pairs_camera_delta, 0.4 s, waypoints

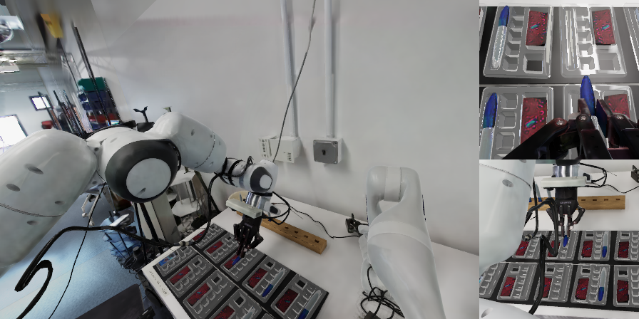R 5 339 708, -32 94 -11, -70 -16 69, 14. Camera 644, -16 -93 -34

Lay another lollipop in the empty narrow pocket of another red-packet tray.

position x=+13 y=+39 z=+9 rotation rx=-4.2 ry=+1.0 rz=+4.0 grip=-14
